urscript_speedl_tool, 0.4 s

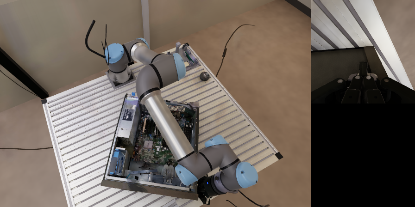R 189 913 17, -36 92 -13, -10 -18 -98, 0. Camera 997, 0 89 46, 100 0 0

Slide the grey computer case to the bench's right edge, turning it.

speedl(in_tool([-0.043, 0.027, 0.022, 0.03, -0.01, 0.09]), a=5)
rq_move(254)
